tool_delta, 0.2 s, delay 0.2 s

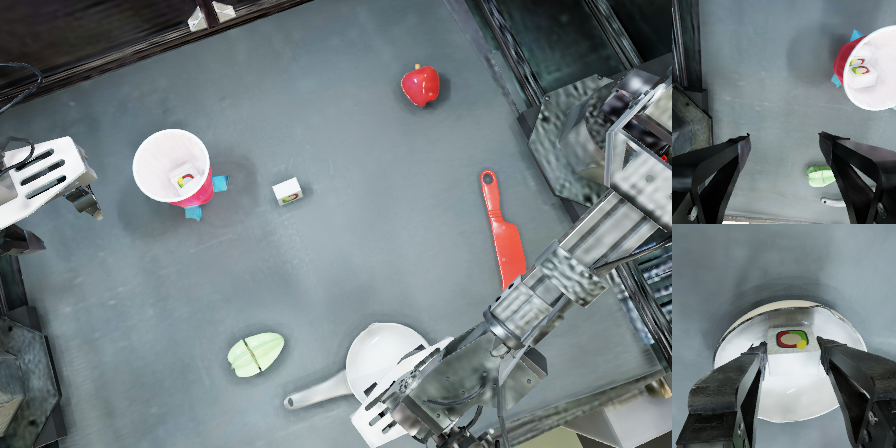R 80 698 -48, 0 100 0, -80 -1 -60, 37. L -302 535 124, 0 100 0, 86 0 50, 60. Camera 724, 0 97 23, 100 0 0

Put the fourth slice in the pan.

R504500502500500500515 L500500500500500500501
